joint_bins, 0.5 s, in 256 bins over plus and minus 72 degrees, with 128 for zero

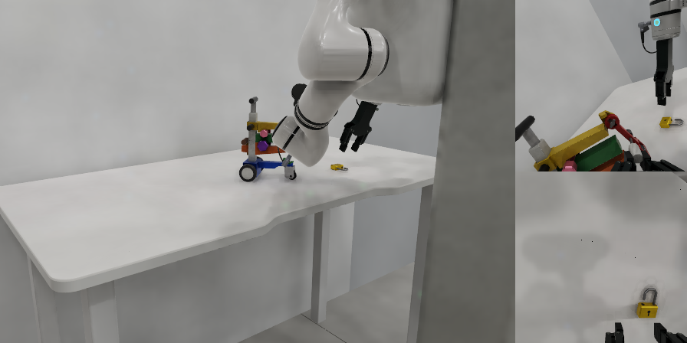R joints 11 82 -128 -108 35 63 233, 310 -245 63, 36 11 -93, 5 99 13, 43. L joints 20 -125 126 67 -136 -37 176, 290 -20 102, 67 -71 -23, -71 -51 -48, 13. Camera -465 763 318, 73 -63 -26, -65 -76 0

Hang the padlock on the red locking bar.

146 143 126 137 126 152 141 177 127 126 126 123 123 124 147 0
